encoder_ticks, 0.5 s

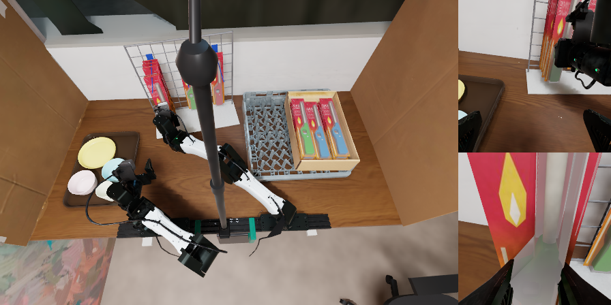R joints 55 156 137 7 39 7, 508 265 176, 95 25 -16, 26 -97 1, 36. L joints 53 20 8 -1 50 2, 223 337 200, 99 6 -13, 7 -99 12, 91. Camera -186 -19 976, 49 -1 -87, -4 -100 -1
2674,3824,3612,2124,2488,2126,36,2650,2270,2139,2034,2621,2069,91

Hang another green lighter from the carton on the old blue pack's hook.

2659,3851,3659,2117,2454,2104,0,2650,2270,2139,2034,2621,2069,91
